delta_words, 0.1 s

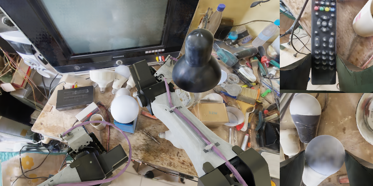R 48 544 296, 27 71 65, 77 25 -59, 68. L -200 599 61, -49 64 59, 79 5 61, 44. Camera 628, 0 89 45, 100 0 0

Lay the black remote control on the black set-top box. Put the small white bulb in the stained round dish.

R right 8 down 16 near 17 tipaway 6 ccw 2 tipleft 5 close 11 L right 12 down 1 near 8 tipaway 2 ccw 3 tipright 2 close 10
